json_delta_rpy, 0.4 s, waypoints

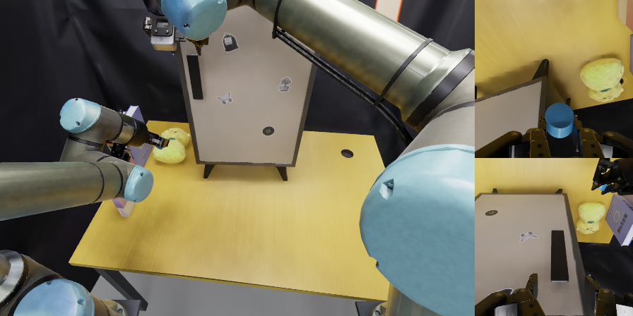R 509 148 635, 58 -2 -82, 4 100 0, 57. L 504 275 334, 57 -29 -77, 46 89 0, 30. Camera -118 15 914, 69 2 -73, 1 -100 -1

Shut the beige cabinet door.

{"right": {"position": {"x": 59.3, "y": 0.2, "z": -86.5}, "grip": 0.66}, "left": {"position": {"x": 0.1, "y": -0.1, "z": 0.2}, "rotation": {"roll": 0.0, "pitch": 0.0, "yaw": -0.1}, "grip": 0.00}}
